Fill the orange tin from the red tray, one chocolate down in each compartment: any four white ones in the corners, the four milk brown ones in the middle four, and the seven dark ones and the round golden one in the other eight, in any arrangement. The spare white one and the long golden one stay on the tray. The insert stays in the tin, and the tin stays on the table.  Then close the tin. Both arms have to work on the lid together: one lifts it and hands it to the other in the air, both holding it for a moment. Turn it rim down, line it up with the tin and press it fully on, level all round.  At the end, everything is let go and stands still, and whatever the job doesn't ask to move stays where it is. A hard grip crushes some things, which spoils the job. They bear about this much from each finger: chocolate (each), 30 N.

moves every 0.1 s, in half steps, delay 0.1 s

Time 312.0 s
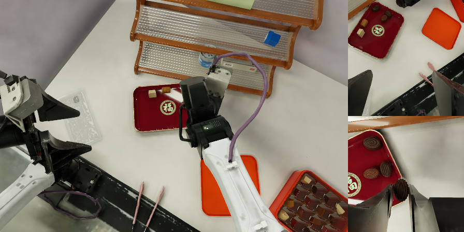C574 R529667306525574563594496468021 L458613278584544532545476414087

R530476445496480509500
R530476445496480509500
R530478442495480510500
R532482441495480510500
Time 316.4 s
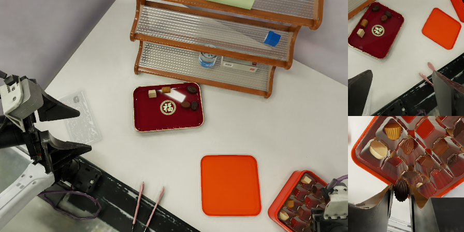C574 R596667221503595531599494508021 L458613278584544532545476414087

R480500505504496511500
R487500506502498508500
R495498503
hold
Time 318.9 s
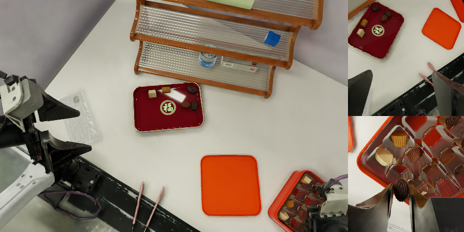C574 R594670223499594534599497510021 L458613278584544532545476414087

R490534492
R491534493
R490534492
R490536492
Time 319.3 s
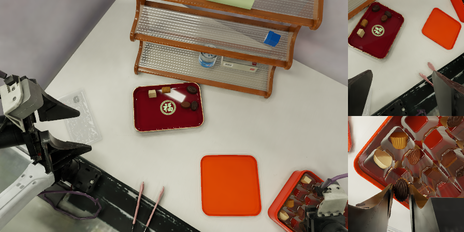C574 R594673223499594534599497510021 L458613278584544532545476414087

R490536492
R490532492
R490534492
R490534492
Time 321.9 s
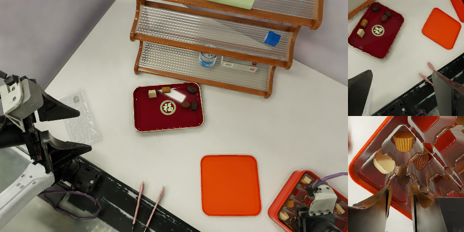C574 R592679222496595532599501511025 L458613278584544532545476414087

R504434507
R501420506
R490418518505496497500
R476424526503494498500
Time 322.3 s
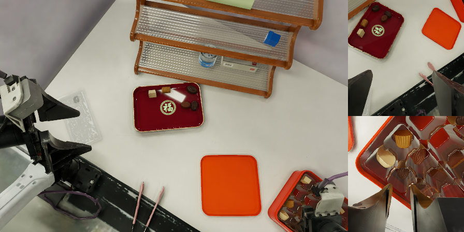C574 R593673222496595532599500511025 L458613278584544532545476414087

R459438536503490501500
R451448543504490502500
R450454549505490501500
R452458552507490500500
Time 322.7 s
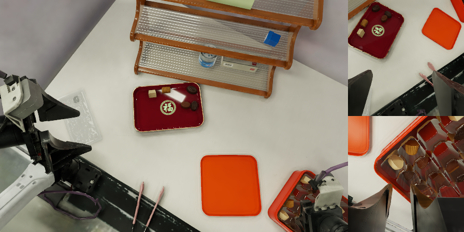C574 R588666227494594533598500519025 L458613278584544532545476414087

R448462561510486501500
R444468569513482502500
R439474574514478503515
R439478581515476505515
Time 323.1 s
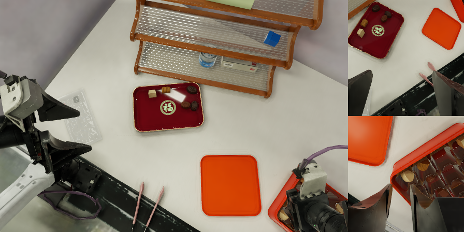C574 R580663235489594533596501529027 L458613278584544532545476414087

R440482587518474506511
R441484592519474508500
R440484594520474506500
R438482595520472506500
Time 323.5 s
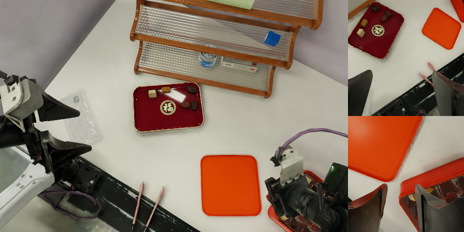C574 R570664244481592534590502544039 L458613278584544532545476414087

R438480598520472506500
R435482598520472509500
R434482596520472509500
R433484594520472509500
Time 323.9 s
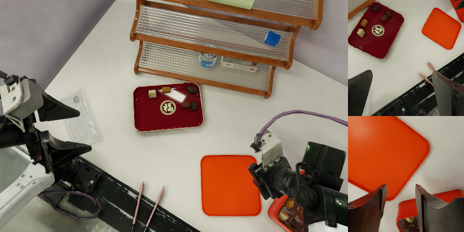C574 R561664255474590534582502558039 L458613278584544532545476414087

R433484594520472509500
R431484595519470512500
R432484592519470512500
R431484591518470510500
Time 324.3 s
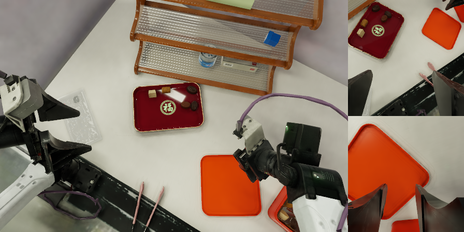C574 R552665266465588533573503568039 L458613278584544532545476414087

R431486586518470510500
R431484583518470510500
R434486580516470511500
R436486576514472512500
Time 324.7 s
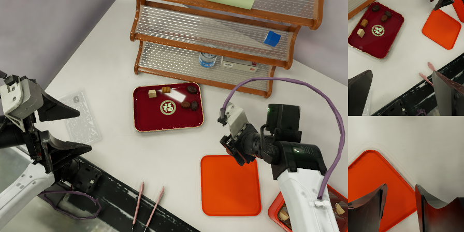C574 R544667277458585531563503577039 L458613278584544532545476414087

R437486573514472512500
R435488567513472513500
R435488563512472512500
R435488558510472513500
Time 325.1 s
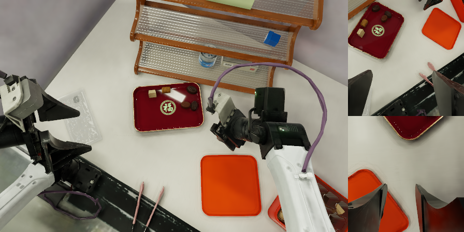C574 R537668287452582529554501584039 L458613278584544532545476414087

R434488554509474511500
R437490550507474512500
R439490546506476510500
R440490543504476511500
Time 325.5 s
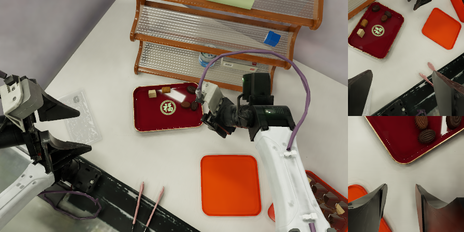C574 R530669296446580526544500590039 L458613278584544532545476414087

R442490540504476511500
R442490535504476511500
R442492532504478511500
R443494530502478511500
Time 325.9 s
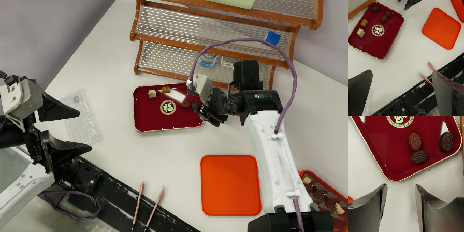C574 R525670303442578523535499594039 L458613278584544532545476414087

R446498530502480511500
R445502529502482511500
R448508522501484509500
R452508517501486509500
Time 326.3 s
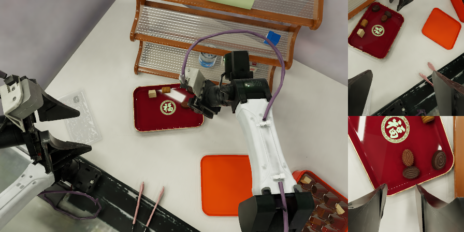C574 R520672309439577520528498596039 L458613278584544532545476414087

R456504517501488509500
R461502512500492507500
R467500511500494507500
R466500506500494507500
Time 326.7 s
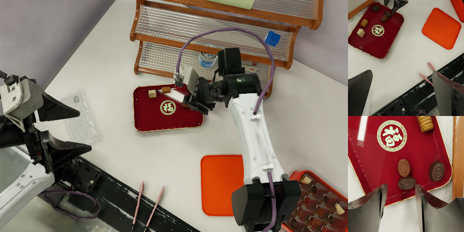C574 R517675312438576517525498597039 L458613278584544532545476414087

R466500506500494507500
R467500508501494506500
R467500508501496506500
R471496506501496506500
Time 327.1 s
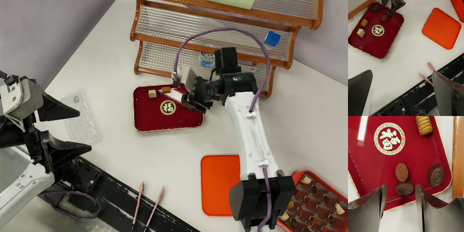C574 R515677313438576517524499597039 L458613278584544532545476414087

R473490505502496508500
R475488506502496508500
R477486504502496508500
R477486504502498508500
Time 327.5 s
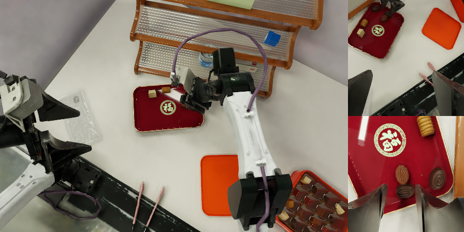C574 R515678314437576516524499597039 L458613278584544532545476414087

R476486503501498506500
R479488501501498506500
R483490503
R491494501
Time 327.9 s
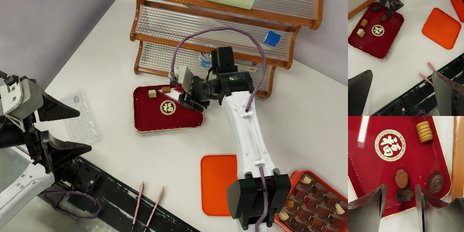C574 R512677314436575516522498597039 L458613278584544532545476414087

hold
hold
R504502500
R504504500
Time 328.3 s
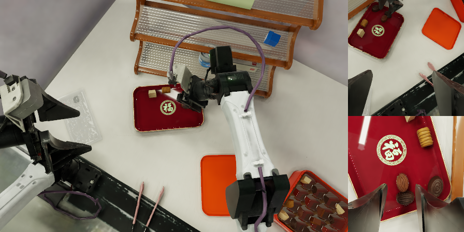C574 R511676314434574516522499597039 L458613278584544532545476414087

R504504500
R504504500
R504504500
R504504500
R504504500
R503504501
R503502501
R503502501
R503504501
R503502501
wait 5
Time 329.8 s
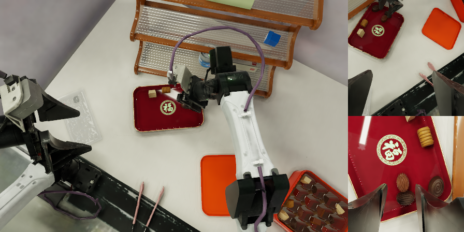C574 R511677314435574516522499597039 L458613278584544532545476414087

hold
R504502500501496502500
R507506500500494504500
R507512500502492508500
R504512500503490510500
R503508501503492510500
R499512498502494508500
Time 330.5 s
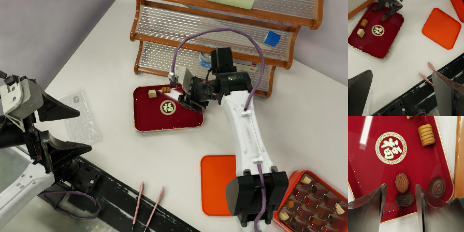C574 R512679314433573514520499598039 L458613278584544532545476414087

R495516496501494506500
R492520495500494504500
R491520496500494504500
R489520497500496504500
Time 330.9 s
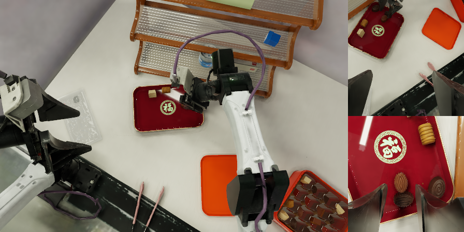C574 R512680315432572514519499598039 L458613278584544532545476414087

R490522495500496504500
R490524495500496504500
R491518496500496504500
R490514499500496504500
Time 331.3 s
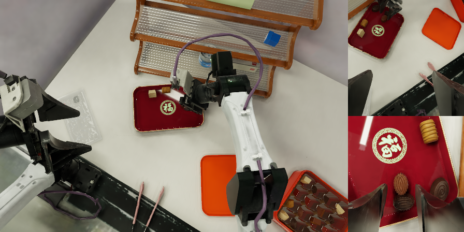C574 R512683314432572514519499598039 L458613278584544532545476414087

R492516498500496504500
R492516495
R491516496
R491516496
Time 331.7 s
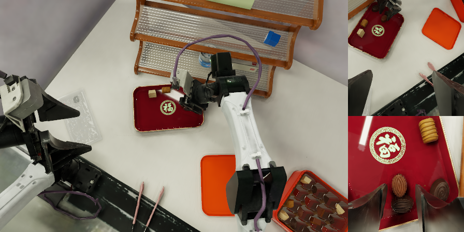C574 R512685315432572514519499598039 L458613278584544532545476414087

R492514495
R491514493
R492512491
R492510491
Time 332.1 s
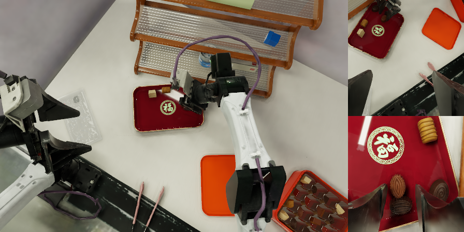C574 R512686315432572514519498598039 L458613278584544532545476414087

R492508491
R490506492
R491504493
R493502497
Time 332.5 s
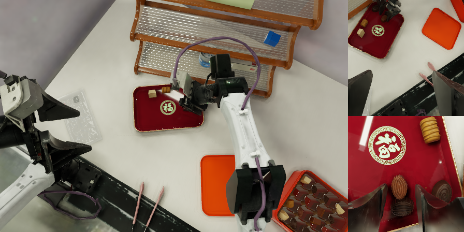C574 R512687315432572514519499598039 L458613278584544532545476414087

R496500498
hold
hold
hold
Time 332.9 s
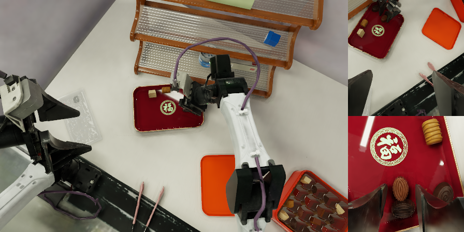C574 R511687314431571513518499598039 L458613278584544532545476414087

hold
R499500498500500500477
R499500498500500500477
R499500498500500500483
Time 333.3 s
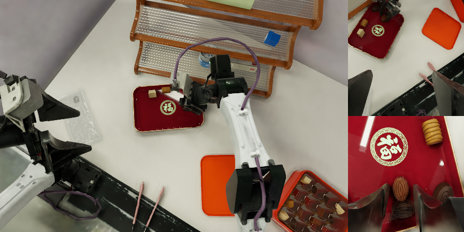C574 R511687314430571513518499598027 L458613278584544532545476414087

R500498500502500499495
R500498500502500499495
R500498500501500497495
R502498499501502497505
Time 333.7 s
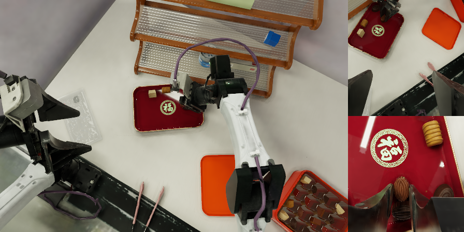C574 R511687314430570513517499599021 L458613278584544532545476414087

R503498498
R504498500
R504498500
R504498500
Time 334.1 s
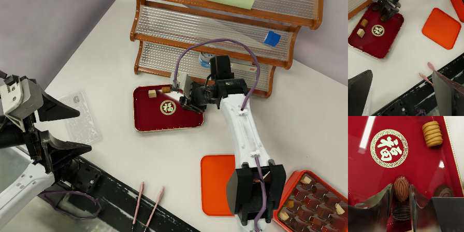C574 R511687314429570513517499599021 L458613278584544532545476414087

R504498500
hold
hold
hold
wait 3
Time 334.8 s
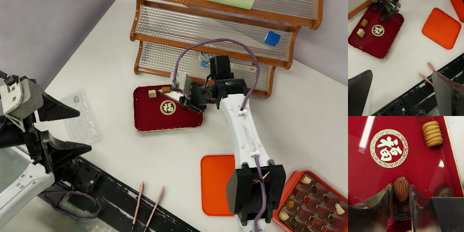C574 R511687314430570513517499598021 L458613278584544532545476414087

hold
hold
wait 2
R500488500
R498478501
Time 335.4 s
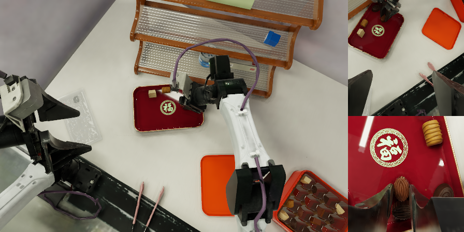C574 R511687314431571514518499598021 L458613278584544532545476414087

R495468503
R492456507
R493438504
R491424501506498506500
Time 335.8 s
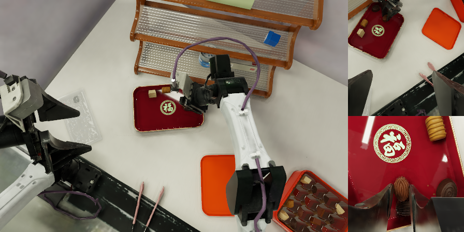C574 R512685313433573512519501598021 L458613278584544532545476414087

R494414487505498509500
R499394482510498508500
R503384482512500509500
R508394479512502509500
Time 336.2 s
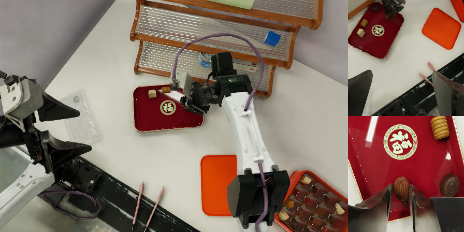C574 R513680310434574510519503598021 L458613278584544532545476414087

R515422475510504508500
R518448473507504508500
R525462476504506507500
R528460485509508507500
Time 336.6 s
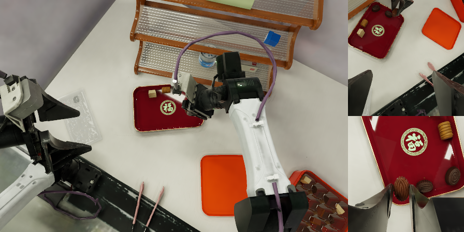C574 R514670303434574511520503598021 L458613278584544532545476414087

R531456489513510506500
R528456488513510506500
R528458488515512505500
R527462491515512505500
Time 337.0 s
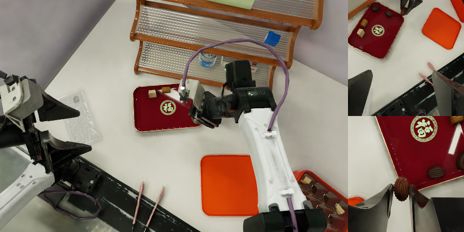C574 R519667296436576513524505597021 L458613278584544532545476414087

R529472487513514506500
R532476488513516506500
R534478487512518504500
R534478487512518504500
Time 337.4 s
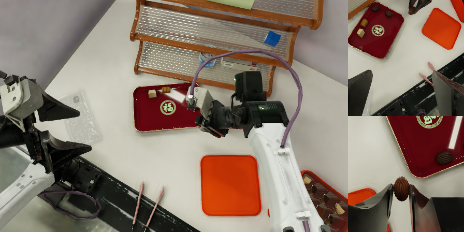C574 R525666289438577517532505595021 L458613278584544532545476414087

R534478487514518503500
R536480486514518503500
R536482483514520503500
R539482483514520503500
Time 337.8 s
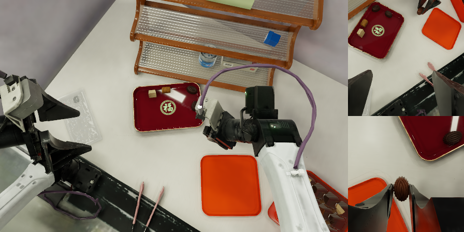C574 R530666282441578521539504592021 L458613278584544532545476414087

R541482482511520503500
R541484482511520503500
R541486480511522503500
R543488474510522501500
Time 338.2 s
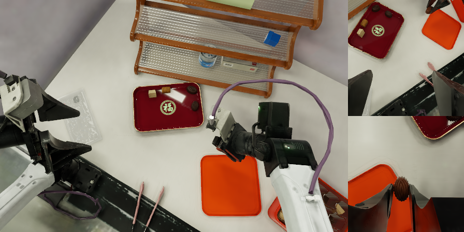C574 R536665275445579527549504587021 L458613278584544532545476414087

R546488472510522501500
R550486475512524500500
R555488471509526499500
R560490468507526500500
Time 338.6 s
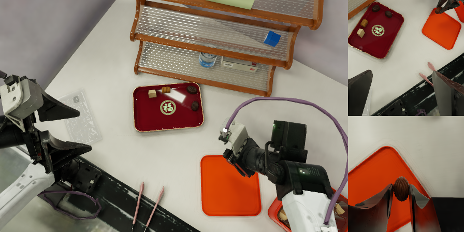C574 R543665266451581533559503581021 L458613278584544532545476414087

R566490470506528499500
R569494468504528500500
R570496465502530499500
R572498464502530499500
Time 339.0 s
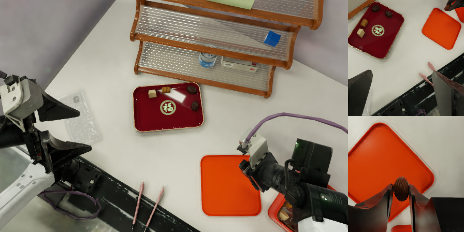C574 R554664259459582540571501571021 L458613278584544532545476414087

R574498465500530500500
R575498466500530500500
R579498471500530500500
R580500473500528500500
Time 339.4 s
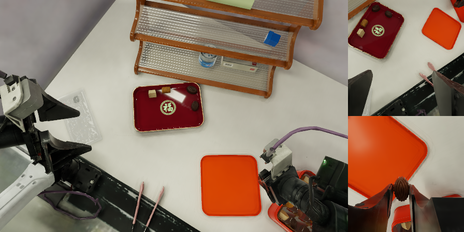C574 R566664252469584545582500557021 L458613278584544532545476414087

R582500477500528500500
R584500480499528498500
R584498484499526498500
R589496489501526497500
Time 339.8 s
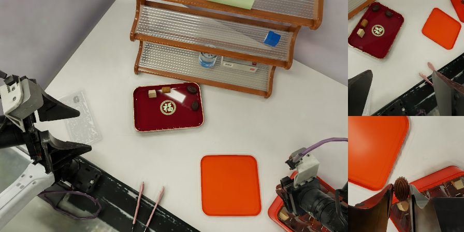C574 R578665245478586546592501540021 L458613278584544532545476414087

R595494494501526497500
R599492498501526495500
R574490507504518495500
R568490508504516495500
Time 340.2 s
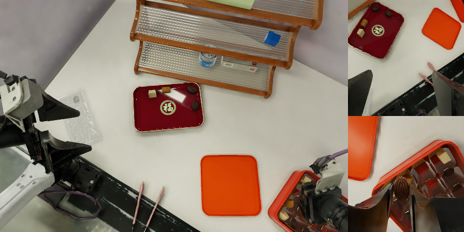C574 R590665240487588545597502525021 L458613278584544532545476414087

R562490510505514497500
R566490509505516497500
R560492511505514497500
R548498511506510499500
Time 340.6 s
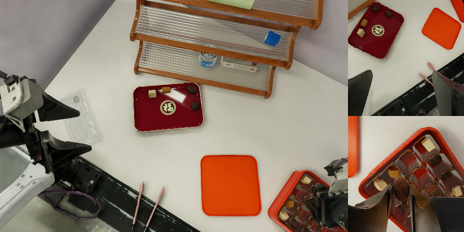C574 R597665238492589544599500517021 L458613278584544532545476414087

R542500515506506499500
R540502516509504499500
R541502517508504498500
R541500517510502497500
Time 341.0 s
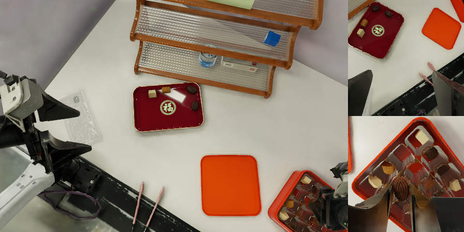C574 R600667236493590543599501513021 L458613278584544532545476414087

R542500519510502497500
R545502520511502496500
R541498522511500496500
R537494527512498493500
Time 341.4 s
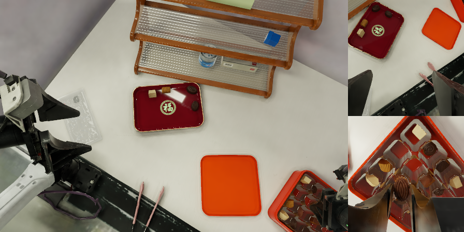C574 R602668235493591542599503510021 L458613278584544532545476414087

R533492527512496493500
R531492528512496493500
R531492528512496493500
R529492529512496493500
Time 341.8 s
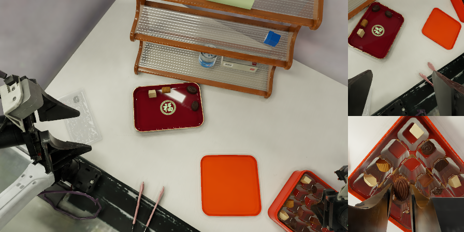C574 R603668235494591542599502510021 L458613278584544532545476414087

R527492526511498496500
R517494520510498497500
R507494512507498500500
R498496508
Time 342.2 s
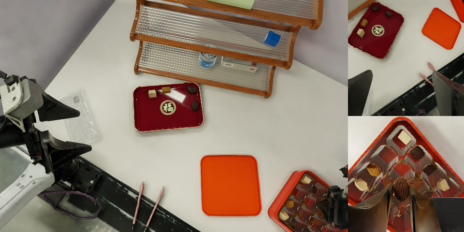C574 R607668237497589545599498511021 L458613278584544532545476414087

R495498503
R496500500
R495502499
R496502498
